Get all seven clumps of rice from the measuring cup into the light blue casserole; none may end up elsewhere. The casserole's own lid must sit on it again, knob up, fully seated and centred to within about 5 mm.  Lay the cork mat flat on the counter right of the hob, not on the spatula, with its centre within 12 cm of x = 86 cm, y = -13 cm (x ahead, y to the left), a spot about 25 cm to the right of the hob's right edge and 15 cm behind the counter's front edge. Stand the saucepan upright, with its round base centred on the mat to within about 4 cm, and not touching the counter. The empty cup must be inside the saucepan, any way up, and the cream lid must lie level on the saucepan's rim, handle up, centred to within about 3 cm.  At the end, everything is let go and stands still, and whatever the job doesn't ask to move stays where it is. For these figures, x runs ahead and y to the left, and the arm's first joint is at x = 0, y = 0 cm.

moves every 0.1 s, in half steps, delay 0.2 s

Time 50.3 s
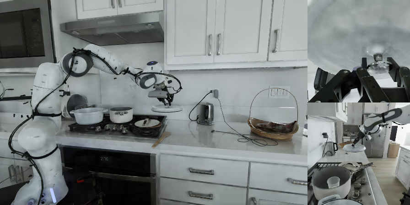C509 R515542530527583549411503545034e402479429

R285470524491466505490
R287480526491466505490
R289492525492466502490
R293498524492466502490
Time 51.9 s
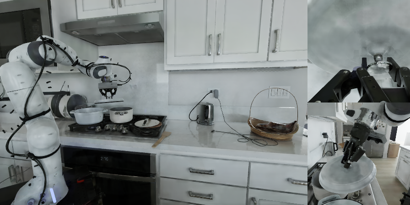C509 R399538562490589544404504471034e367473420

R339504549493476506490
R354518551491480505490
R384536545493488504490
R405548545495496504490
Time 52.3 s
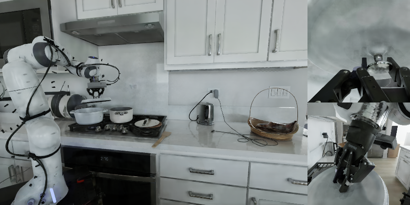C509 R368539568482590539411502454034e368473424

R434548539
R453544534499504504490
R479524522499506504490
R496510516499506502490
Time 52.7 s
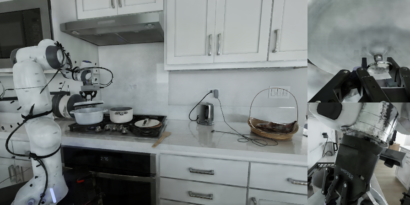C509 R356547573480591537413501451034e371474429

R507498510500508500490
R508490508500508500490
R508488506500508500490
R505490505500506500490
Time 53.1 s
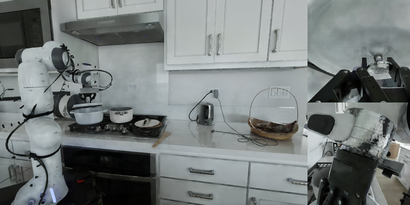C509 R355548574480591537413500451034e373474431

R505492503
R504496501
hold
R503502497
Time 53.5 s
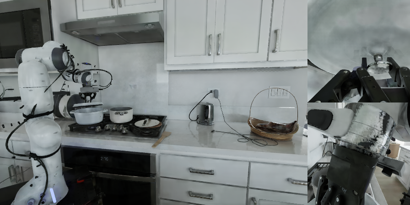C509 R355547575480591538412500453034e373474431

R503502497
hold
hold
hold
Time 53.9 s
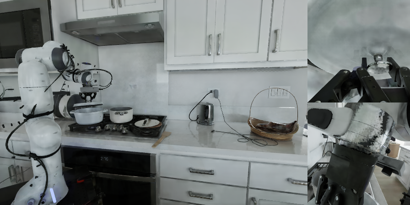C509 R356547575481591538411500454034e373474431

hold
hold
hold
hold
hold
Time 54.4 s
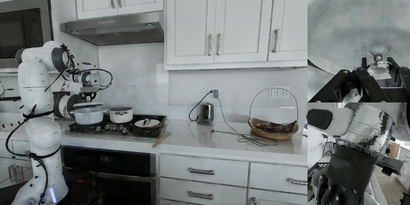C509 R356547574480591537411500454034e373474432

R500506500
R500514500
R500522500
R500528500
R502530499502500501490
R501528502
R501520504
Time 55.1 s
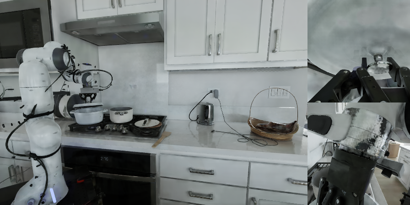C509 R356550574480591536412499453034e374474432

R499514504
R499508504
R499504504
R496504507506500500490
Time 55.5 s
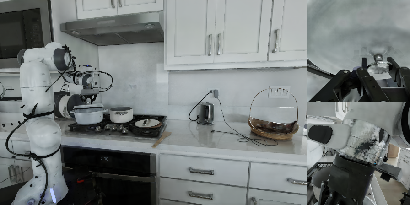C509 R356552574480591536411498454034e374474433

R493504512508500500490
R492508510511500503490
R494510508512500505490
R495514504514500505490
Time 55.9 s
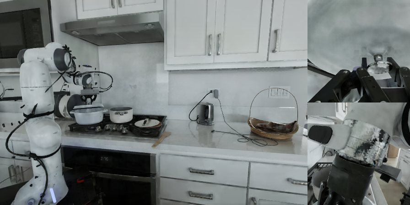C509 R356552575480590538411499454034e374474433

R496514499514498506490
R497514497514500506490
R497514497514500506490
R495514497514500506490
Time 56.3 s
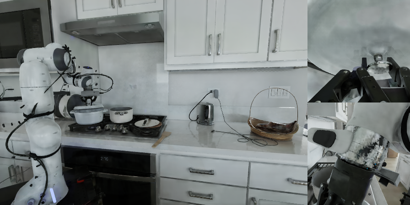C509 R356553576477588542412499453034e373474432

R495514497516500504490
R495514497516502504490
R495514495516502506490
R495514495514502505490
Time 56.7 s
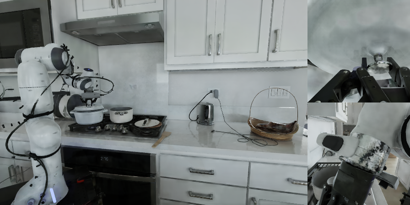C509 R356555576474584547412499453034e372474431

R496514493514502505490
R496510493509502502490
R496508493506502500490
R496508493
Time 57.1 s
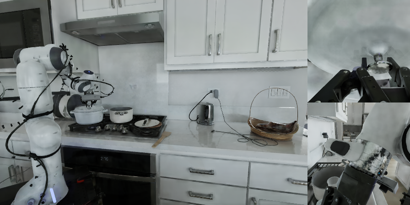C509 R356556576472582551412499453034e371474430

R496508493
R496508493
R496508493
R496510493
R496510493
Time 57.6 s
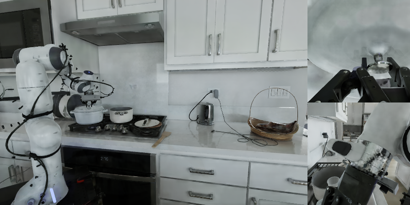C509 R356556576472581552411499454034e371474430

R498510492
R498510492
R497510490
R497510490
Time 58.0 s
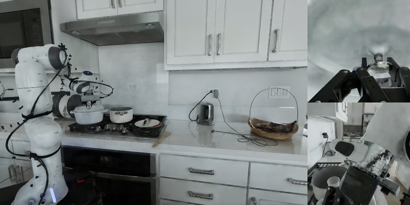C509 R356556576473580554411500455034e371474429

R497510490
R497510490498498501523
R497510490498498501523
R498510492498498499523
R502510493496500501516
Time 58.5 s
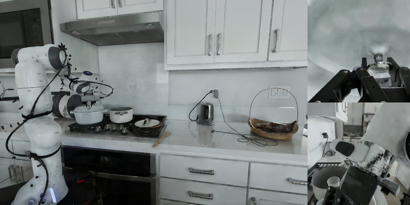C509 R355556576473580554411501454041e370474429

R510510497496502501507
R512510499
R511506501
R509504502
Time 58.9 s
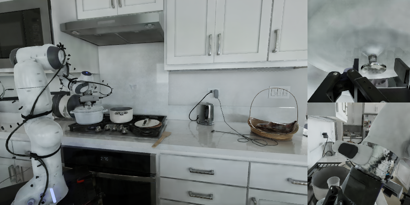C509 R355556575473580553412501453057e370474428

R503502503
hold
R497500503
R497500505
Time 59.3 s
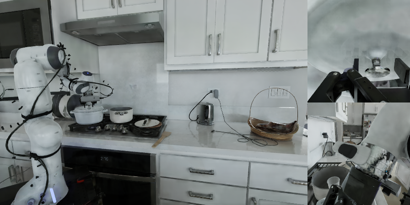C509 R356557574473581553411501454057e370474428

R503480495
R508462485
R532434466498502501500
R554410448498506501500
